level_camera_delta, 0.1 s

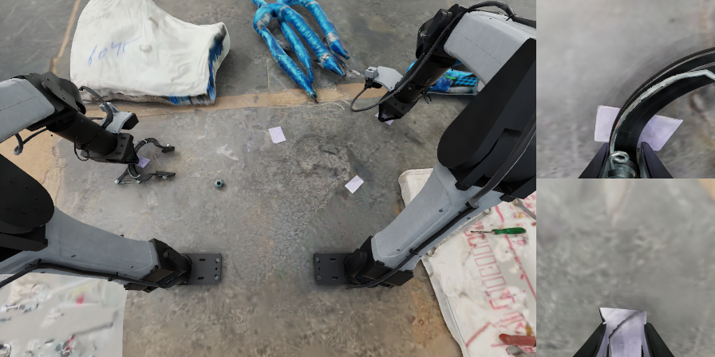R 319 498 338, -1 100 1, 70 0 71, 22. L -371 519 216, 3 100 0, 99 -3 -9, 18. Camera 546, 0 95 30, 100 0 0

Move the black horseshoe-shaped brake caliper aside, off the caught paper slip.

R416476498507516500478 L500497498499500500482
